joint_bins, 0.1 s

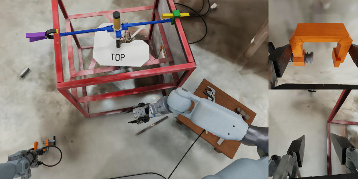R joints 2 21 -52 118 33 -16 -48, 337 -65 388, 1 69 -73, 98 15 15, 44. L joints -14 -21 126 -89 71 10 9, 285 487 61, 34 0 -94, 0 100 0, 82. Camera 170 -26 1297, 32 -9 -94, -14 -99 5

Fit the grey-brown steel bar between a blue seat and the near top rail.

124 130 123 118 120 136 125 110 128 128 128 128 128 128 128 103
